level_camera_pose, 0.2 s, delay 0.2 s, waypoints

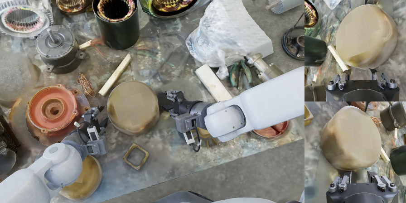R 33 944 362, -52 71 48, -19 -65 74, 40. L -156 942 314, 21 71 67, 19 64 -74, 44. Camera 1000, 0 94 35, 100 0 0
R508736341448571548481435574040 L461736329521571567519564426044

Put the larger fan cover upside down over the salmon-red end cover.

R503737340448571548481436574041 L466737331521571567519564426044
